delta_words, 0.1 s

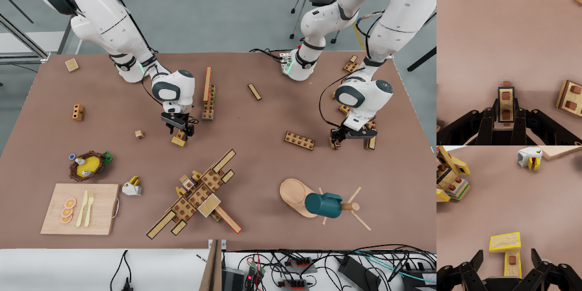R -229 893 374, -24 85 -47, -91 -2 42, 90. L 627 907 353, 0 97 -26, -100 0 -2, 32. Camera 939, -2 94 34, 100 2 0

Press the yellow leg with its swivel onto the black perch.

R right 2 down 11 near 9 tipright 1 close 1 L right 0 tipaway 0 close 32
